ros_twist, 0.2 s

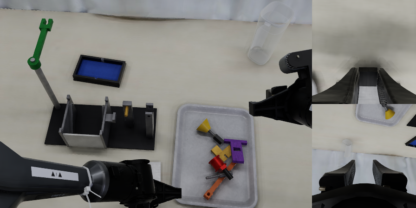R 303 -242 258, 66 13 -74, -20 98 0, 32. L 163 0 20, 15 0 -99, -4 100 0, 22. Camera -15 -45 743, 50 4 -86, 8 -100 0

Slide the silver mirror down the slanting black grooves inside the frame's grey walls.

right_twist: {linear: {x: 0.000, y: 0.000, z: 0.000}, angular: {x: 0.00, y: 0.00, z: 0.00}}
right_gripper: {position: 0.032}
left_twist: {linear: {x: -0.001, y: -0.006, z: 0.055}, angular: {x: 0.00, y: 0.00, z: 0.00}}
left_gripper: {position: 0.008}
